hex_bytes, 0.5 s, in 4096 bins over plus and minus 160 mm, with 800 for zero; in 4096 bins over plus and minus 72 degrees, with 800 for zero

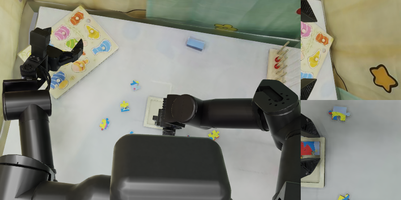R 62 1310 120, 0 100 0, -99 0 15, 41. L -271 1184 406, 29 60 75, 93 0 -36, 103. Camera 1331, 0 99 15, 100 0 0

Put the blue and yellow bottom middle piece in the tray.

A344DE7547F98048B5971800800800800800800000
